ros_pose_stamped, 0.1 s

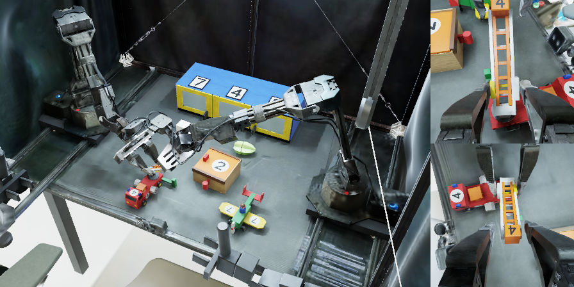R -179 34 143, 14 55 -83, 97 -23 1, 35. L -162 98 78, -20 -84 -50, -97 23 -1, 35. Camera -963 -468 1076, 67 30 -68, 41 -91 0
right_pose: {position: {x: -0.1792, y: 0.0343, z: 0.1432}, orientation: {x: -0.747, y: -0.596, z: -0.234, w: 0.178}}
right_gripper: {position: 0.0353}
left_pose: {position: {x: -0.1623, y: 0.0978, z: 0.0777}, orientation: {x: 0.534, y: -0.681, z: 0.312, w: 0.391}}
left_gripper: {position: 0.0351}

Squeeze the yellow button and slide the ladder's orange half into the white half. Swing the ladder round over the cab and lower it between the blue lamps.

right_pose: {position: {x: -0.1796, y: 0.0104, z: 0.1675}, orientation: {x: -0.751, y: -0.582, z: -0.250, w: 0.183}}
right_gripper: {position: 0.0357}
left_pose: {position: {x: -0.1670, y: 0.0998, z: 0.0767}, orientation: {x: 0.516, y: -0.700, z: 0.305, w: 0.389}}
left_gripper: {position: 0.0000}
